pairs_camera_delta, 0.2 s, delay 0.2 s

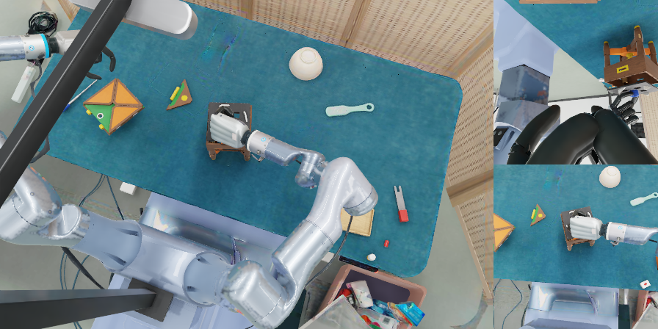R -52 -127 1124, 1 -22 97, -100 -4 1, 24, tips -21 91 116, -41 110 144, -39 76 93, -50 75 74, -64 75 60. L -382 -245 1066, 51 74 44, 74 -64 21, 30, tips 11 94 122, 34 116 149, 30 72 85, 43 78 70, 57 75 56. Camera 1224, 0 -30 -95

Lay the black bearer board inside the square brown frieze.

R: position x=+1 y=+4 z=+13 rotation rx=+0.0 ry=+0.1 rz=+0.0 grip=-24 thumb thumb_x=+0 thumb_y=+0 thumb_z=+0 index index_x=+0 index_y=+0 index_z=+0 | L: position x=+0 y=+0 z=+0 grip=+4 thumb thumb_x=+0 thumb_y=+0 thumb_z=-1 index index_x=+0 index_y=+0 index_z=+0 ring ring_x=+0 ring_y=+0 ring_z=+0
